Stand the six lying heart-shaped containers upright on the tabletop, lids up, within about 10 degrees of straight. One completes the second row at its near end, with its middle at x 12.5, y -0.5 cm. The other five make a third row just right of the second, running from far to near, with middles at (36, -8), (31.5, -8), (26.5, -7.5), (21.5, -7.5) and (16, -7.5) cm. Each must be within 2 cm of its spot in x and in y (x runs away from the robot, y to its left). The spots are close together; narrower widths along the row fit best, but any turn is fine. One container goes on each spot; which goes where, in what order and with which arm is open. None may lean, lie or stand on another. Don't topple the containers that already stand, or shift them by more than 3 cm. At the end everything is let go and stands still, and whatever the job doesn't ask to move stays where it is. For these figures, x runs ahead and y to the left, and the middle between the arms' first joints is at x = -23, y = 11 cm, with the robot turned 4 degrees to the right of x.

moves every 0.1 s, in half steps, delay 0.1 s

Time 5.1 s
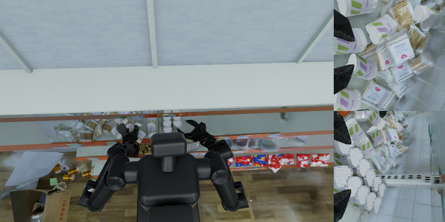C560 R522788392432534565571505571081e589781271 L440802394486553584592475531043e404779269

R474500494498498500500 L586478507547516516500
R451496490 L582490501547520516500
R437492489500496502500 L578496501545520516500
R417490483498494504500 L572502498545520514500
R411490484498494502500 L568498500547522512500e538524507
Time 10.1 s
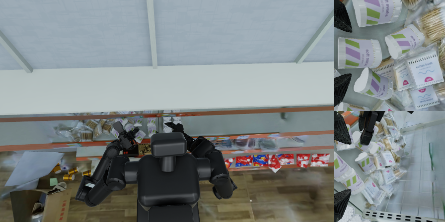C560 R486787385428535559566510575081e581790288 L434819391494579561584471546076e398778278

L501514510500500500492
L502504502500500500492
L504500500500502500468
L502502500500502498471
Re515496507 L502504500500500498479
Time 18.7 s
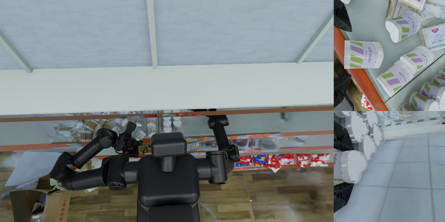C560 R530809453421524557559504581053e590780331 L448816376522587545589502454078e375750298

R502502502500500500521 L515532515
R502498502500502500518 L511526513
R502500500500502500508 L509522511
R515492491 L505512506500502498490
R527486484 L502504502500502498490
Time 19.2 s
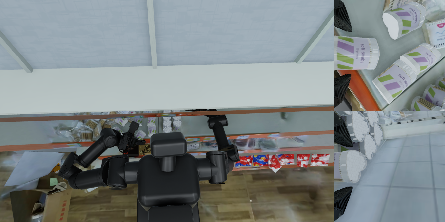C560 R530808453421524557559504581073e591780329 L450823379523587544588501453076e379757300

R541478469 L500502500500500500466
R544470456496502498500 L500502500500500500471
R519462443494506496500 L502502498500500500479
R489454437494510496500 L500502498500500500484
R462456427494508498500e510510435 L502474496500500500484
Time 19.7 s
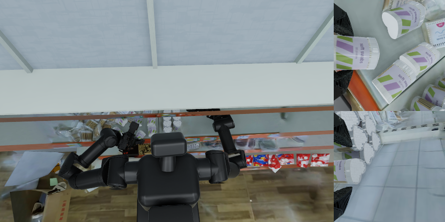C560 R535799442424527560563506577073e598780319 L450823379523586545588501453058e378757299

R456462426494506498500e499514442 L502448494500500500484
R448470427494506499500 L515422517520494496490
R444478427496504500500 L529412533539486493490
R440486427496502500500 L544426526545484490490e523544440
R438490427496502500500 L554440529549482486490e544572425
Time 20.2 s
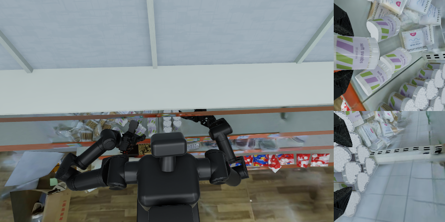C560 R522792424428531562567508574073e597783306 L455804385521573566592508462058e379757294

R436492426498502500500 L556456523550482482490
R434494426498502502500 L559470513548486482490
R436494426496502500500e464518457 L558488505548486482490
R436494426496502500500e461518461 L560496503550488480490
R434488428498502502505 L558508499552490480490e571546440
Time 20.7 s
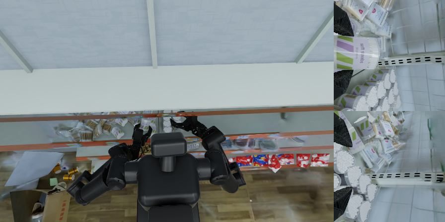C560 R506789406430532564570508571073e591786295 L465793394514529595598509482058e393772277

R434492426496502502505 L558516497552490482490e586558455
R434492428496502502505 L550524496548490484490
R436492430 L540512505551490486490
R445494439496500500500 L531506509549488490490
R456496448 L527502512545488494490
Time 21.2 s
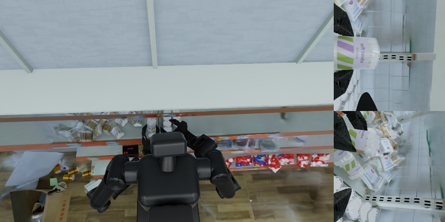C560 R491788390432535565571510569078e585788288 L475792395505478597600501495058e412785273

R469492467 L519500512530492497490
R480498478 L513502511518496498490
R493500489 L506498504508498499490
R498502496 L504500504
hold
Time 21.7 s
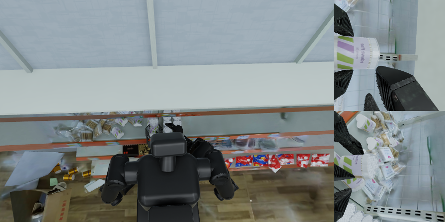C560 R487787385432534564571510570078e582789287 L478792396500463593600500499058e423792280

hold
hold
R487500517500502498500
R469498534
R463494539
R467496535500502500500
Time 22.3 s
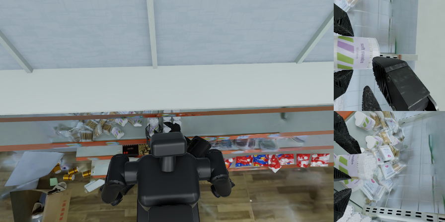C560 R482787390433535565572510569078e578791292 L478792396500463593600500500058e423792280

R473504530
R476504524e499502538
R487504515500500500463e514498529
R497504508502498498463
R500500502502500500469
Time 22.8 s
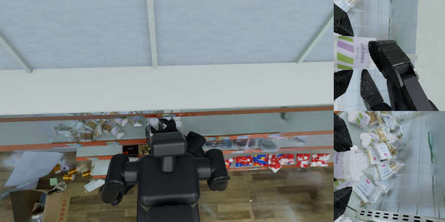C560 R478788394433535566572510568064e574793300 L478792396500463593600500499058e423792280

R500504500500500500486
R502504500498500500489 L500500498502500500520
R502504500498500500489e515496513 L500500496502500500521
R502502502500500500489e519496516 L499508466500500500517
R504502504 L497516436498500500507
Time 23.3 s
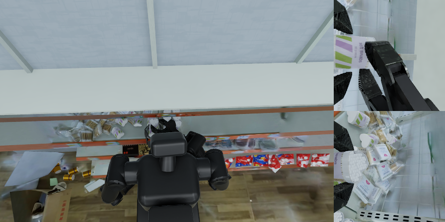C560 R478788394433535565572511568053e577792301 L478792394500461592600500500076e422790278

R519500514 L498526432483508493500
R538500527502498498490 L495526441469514485500
R576500555506496499490e563478513 L493518463459516483500
R599500569508494499490 L493516483452516480500
R619504582508498497490 L493506493451514482500e443450461
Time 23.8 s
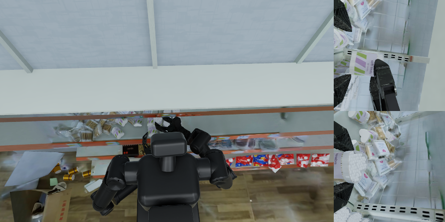C560 R489787403430532563569509572053e587788303 L477798384507490599599485491077e412783267

R618504580506496497490 L490504497451514484500e446452471
R620504580506496497490 L484506499449508486500
R619500582508498497490 L484502499451504490500
R619500582508496499490e533476517 L486498499451502492500
R617500582506496499490e522480524 L484498501450502494500
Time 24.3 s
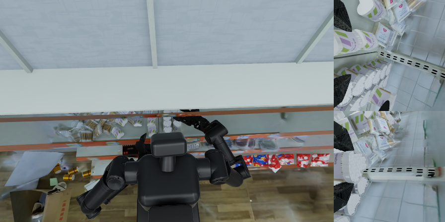C560 R517787422425528560564504577053e601780308 L474803382515538591595469497077e401775267

R610512582506498499490 L484492499452500498500
R600522579508496499490 L480490498454500502500e512538571
R558560555 L484486499460502501500e515538584
R517586534 L482488498462500501500
R489576511 L486492503474500502500
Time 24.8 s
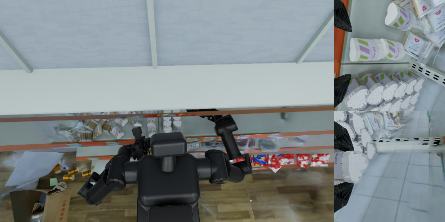C560 R535798437424526560562499579053e602778313 L471805377518575563595469510077e400780281

R491550507e472520504 L491494507486500501500
R496518506e480514500 L496498504494500501500
R498502504 L496500504e489492513
R504494502 Le487492507
R504496502
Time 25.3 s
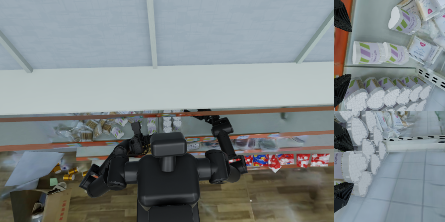C560 R534804438424526559562500579053e598781314 L470804378517579559595470512077e399781290

hold
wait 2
R493510511500500504490 L505520514
R486522521 L510540527
R485524515 L513554535
R491514507500498502490 L515558539e512510523
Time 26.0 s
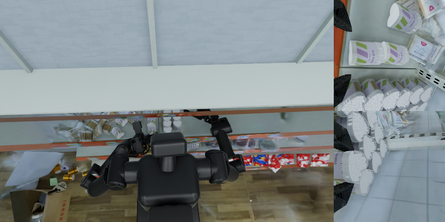C560 R532808440424525560562501579053e596782316 L472811383517579559595470512077e400782292

R498508502500498502521 L511550533e508506523
R500504502500500500521 L508540525
R498500500500500500518 L506530519
R498500500500500500508 L505526516
R511494491 L503516508498502500490
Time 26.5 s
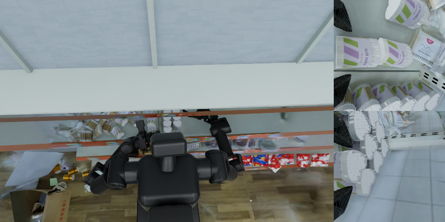C560 R532809441423525559561502579073e596782316 L474820390517579559595470512077e403784295

R522488482 L502506502498502500490
R535480469 L500502500500500500466
R537474461 L498502500500500500471
R516466451494502498500 L500502500498500500480
R491458443492504497500 L500504498498500500487
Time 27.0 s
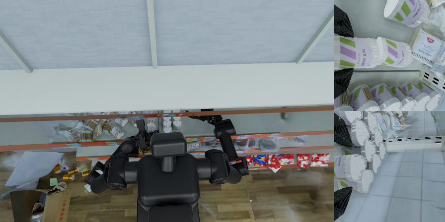C560 R539802433424526560562503578073e600781310 L474820390518579559595470511056e403784296

R465452439494502498500e508498455 L500480496500500502487
R455460440492502497500e499504462 L501456492500500502487
R445464441494502499500 L506434504520500500490
R439472441496500500500 L507426515538496501490
R435484440496500502500 L511446507546496504490
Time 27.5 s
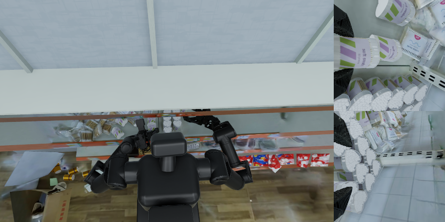C560 R527792419426531560564506576073e601780300 L474808392515570570595471509056e403783293

R431488442 L517460509550500502490
R429492440496500502500 L518478500548502502490
R429492440 L516484499548500504490
R429490440496500500500 L518496496546502506490e520496435
R429492442e463520481 L516502497548502506490e528502450
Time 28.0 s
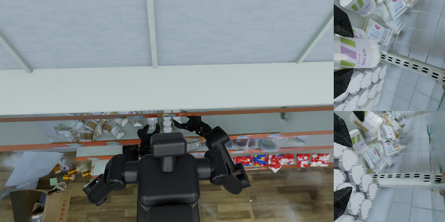C560 R511790405427533560566508575073e596783294 L477796397512526596596474494056e405783278

R427486442498498502505e459520483 L510506495548502506490
R427488442496500502505 L508508495547504508490
R432488444496500502505 L504506494549502508490
R432486444 L502504496551502508490e553532515
R446492453 L502504494547504508490
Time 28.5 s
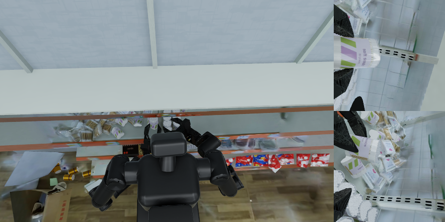C560 R494788392428534560566509574078e588787291 L479793396515477596597486481056e413786275

R453494460498498500500 L494502496544502508490
R470496473 L494500499530502507490
R479492484 L494502505518500504490
R491498493 L496500504508500503490
R496500498 L498502504
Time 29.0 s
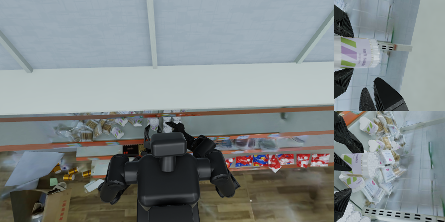C560 R487787386427535559566510575078e585789290 L479792394519456588597496477056e421791282

hold
hold
L498502502
L498502502
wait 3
R483496515496500502500
R467494531494500503500
R463490539
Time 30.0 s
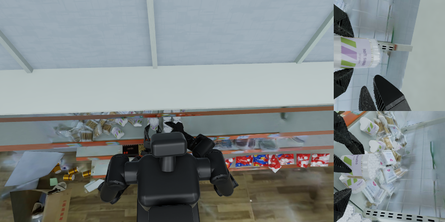C560 R484787389427536558566512574078e581790294 L479792395519456588597496477056e421791282

R465496533498500502500
R470504524
R472504520e497500534
R485504513500500500463e514496525
R498506504500498498463
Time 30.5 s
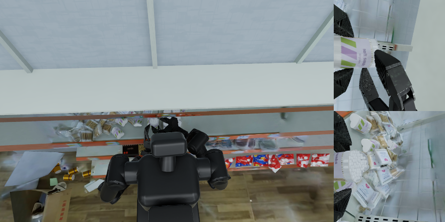C560 R478788395427536558566514574073e575793302 L479792395519456588597496477056e421791282

R500502502500498500469
R500502500500500500486
R502502502500502500489 L500498498502500498523
R502502502500502500489 L500500496502500498523
R500500500500500500489e517494509 L491508463500500500519
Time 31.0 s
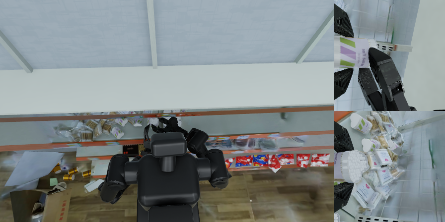C560 R478788395427536558566513574053e577792304 L479792394519455587597495477070e420790279

R500500500e521494512 L482516430498500500508
R521502512502498498490 L466522427476492496500
R539500519504500500490 L455518440459482490500
R575500536506500499490 L450506454451480486500e470434385
R599506542506498499490 L448506470445478483500e476432400
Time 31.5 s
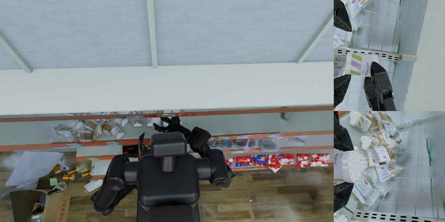C560 R484787398425534557564513576053e585789305 L470796381507477597598486489078e414782264

R618506554508500497490 L439504481445476483500
R620510552508500497490 L435504484449476482500
R622508554508500497490 L428506492451474482500
R622510554506500497490e540474481 L424508498451474482500
R622506554508500499490e529480486 L415506503454472480500e514490481
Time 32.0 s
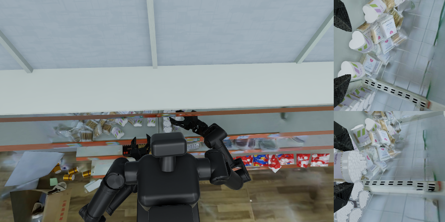C560 R513786411424529558562506578053e601781301 L451801378484528595593472524078e410772251

R620504556508502499490 L409504506456470480500e527512494
R608526553506502497490 L399502504458468480500
R594540550506500499490 L393494507462470479500
R549570534 L389490503466472477500
R512586525 L386486496468472475500
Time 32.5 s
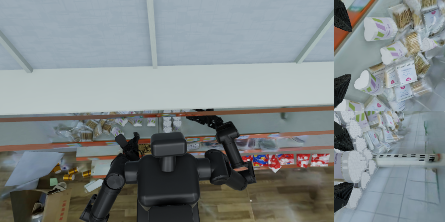C560 R535792423424526559562500579053e605778301 L432806376475566571578470555078e411774253

R487570507e466526503 L408486496477480482500
R492544505e472520502 L430486498487488489500
R496514504 L464492499494494496500
R498504502 L484496501
hold
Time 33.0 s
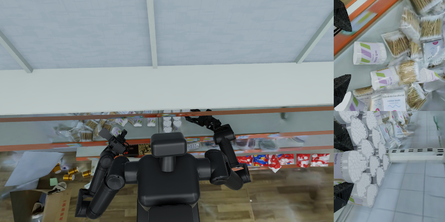C560 R535804425424526559562501579053e600782302 L416805375477579557566470569078e403774261

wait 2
R493512507500498502490 L495520514
R489522515498496506490 L490540527
R491522511496498504490 L485552535
R495514508 L485556539
R500508504500500500521 L487548533
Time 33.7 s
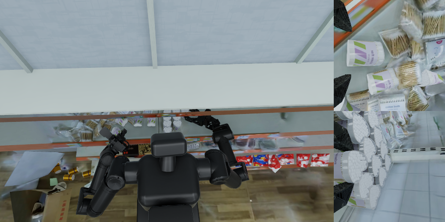C560 R533808427422526558560503580053e598783304 L413814381477579557566470569078e403776264

R500504502500500500521 L490536527e490506525
R500500500500500500518 L492526521e488502521
R500500498500500500508 L493522517
R511494493 L497514510498500500490
R519490486 L500504504498500500490
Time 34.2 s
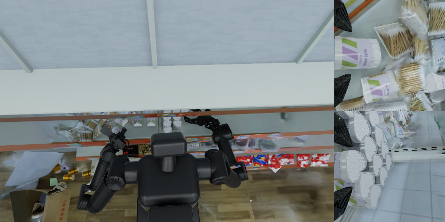C560 R533808427422525558560503580073e599782303 L411821386477579556566471569076e402777268

R530484476 L500500502500500500466
R537480469 L500500500500500500471
R525472462 L500502500500500500479
R508466455496502498500 L500506498498500500487
R482460452492504497500 L502482496498500500487
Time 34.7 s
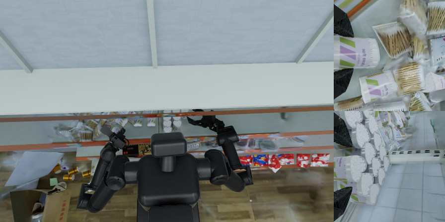C560 R539801419423526558561504579073e602780297 L411820387476579557566470569056e402778269

R466458455492504497500 L502458494498500500487
R452462456496502498500e490504473 L527432508513506511490
R447470457496502498500e484508477 L552424520526512522490e510506497
R441476459 L588442524534520525490
R437480459496500500500 L602458525538522527490
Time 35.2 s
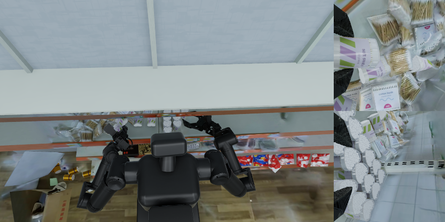C560 R528793409426530560564506577073e602779290 L419805390469564570575471560056e404778268

R433488456 L611476515536524525490
R431486458 L609480513536528523490
R431492460498500502500 L604490509536528521490
R433492460496502502500e467520491 L598496506536528521490e532502473
R433488460 L596504502537528519490e532506481
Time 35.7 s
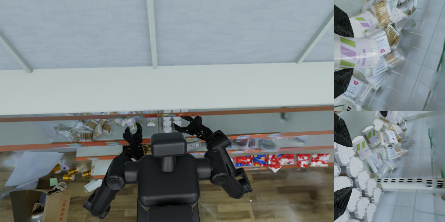C560 R512791400427533560565508575073e597782288 L444796396478525594592474529056e411781263

R431484460498500500500 L588504499539526517490
R431488460498500500505 L584506499541526517490
R431484462500498502505 L580504501541526517490
R437488463498498502505 L576502500543526516490
R443488467 L572498500545526514490e538536547
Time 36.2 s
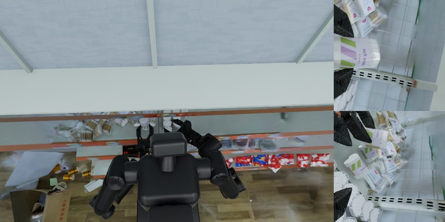C560 R497789391427534560566509575077e590786288 L464794395498487599599483500056e417784265

R454488474498500500500 L562498499541524512490e540536554
R462492477 L552498500537520509490
R473490486 L536498503526512506490
R483496491 L522500506514508505490
R494498496 L510498503508504503490
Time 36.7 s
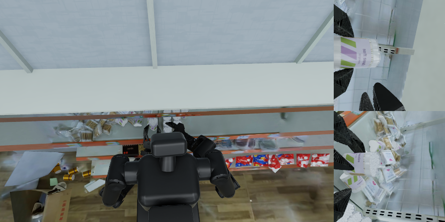C560 R487787386427535559566510575078e585789289 L478793394518457588597495478056e425791277

hold
hold
hold
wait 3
R485498517
R469496536498500502500
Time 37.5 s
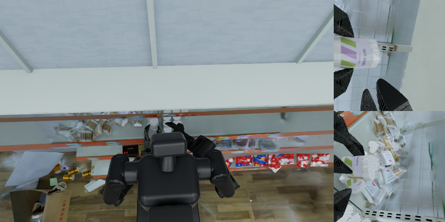C560 R486788386428536559566510574078e583789291 L478793395518456588597496477056e425792279

R462494541
R463496535
R470504528
R472506524e495502536
R485504515500500502463e506498527 Le487498509
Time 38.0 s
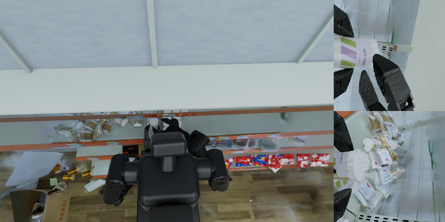C560 R478788394427535559566512574078e576792300 L478793395518456588597496477056e425792279

R496502506500498500463 Le487498509
R500502502500500500469
R500500502500500500486
R502502504500500500489 L500502498500500500523
R502502504500500500489e513496511 L500502498500500500523
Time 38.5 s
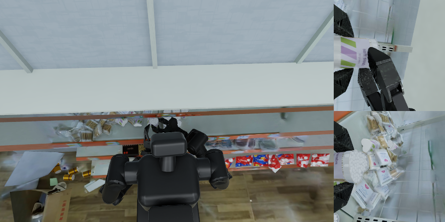C560 R477788395427535558565512575053e577792303 L478792395518455588597496478058e423791279

R502500502500500500489e515496513 L493508467500500500519
L485516437498500500508
R518498506 L485516439488516497500
R537498511502500500490 L490504453479532492500
R577498521506500499490 L500496478471538491500
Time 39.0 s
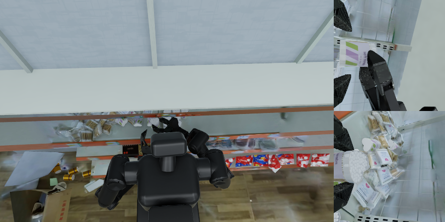C560 R481788396427534559565512575053e583790302 L475794384527461588594490467078e413785275

R600498523508498499490 L510496499462538493500
R620502530508500499490 L509500511458532498500
R622506530506500499490 L507506513453526504500
R626510531506500497490 L503512516451516510500e420422523
R626508531506500497490 L500516518451508514500e438428527
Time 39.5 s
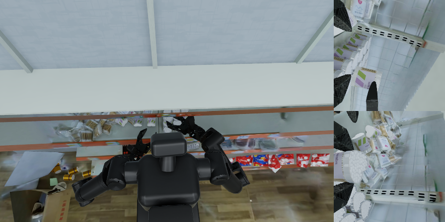C560 R508786402424529559563506578053e599781294 L476798388548500588584472454078e388769280

R626510531506500497490 L494518522452498516500
R626506531506500499490e523476470 L492514523454494520500
R610528529506500499490e506490478 L492508523456490524500
R593544534506502499490 L490500525460488527500
R548572524 L492490527464486525500
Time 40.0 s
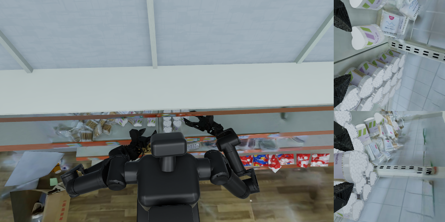C560 R535790410424526559561500579053e606776288 L472808391535550579593473477078e382761293

R510584519 L489484531466484525500
R489566507 L491480531468486523500
R492540505 L491478533472486524500e565552606
R498516504 L496482528483490517500e550532578
R498504502e490508501 L504484520491494507500
